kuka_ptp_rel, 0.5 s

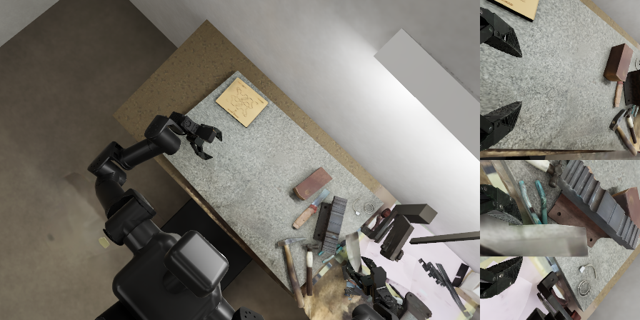R joints -26 -60 23 -59 -12 4 71, 471 -502 52, 30 46 -83, 85 -52 1, 57. L joints 3 48 6 -127 -8 45 -84, 380 260 130, 17 -55 -82, -96 -29 0, 78. Camera 257 18 1407, 12 11 -99, 71 -71 1

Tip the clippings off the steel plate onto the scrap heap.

R: PTP_REL {A1 0.05, A2 -0.62, A3 -0.18, A4 -1.10, A5 0.13, A6 1.46, A7 0.47}
R: GRIP(40.1)
L: GRIP(78.5)
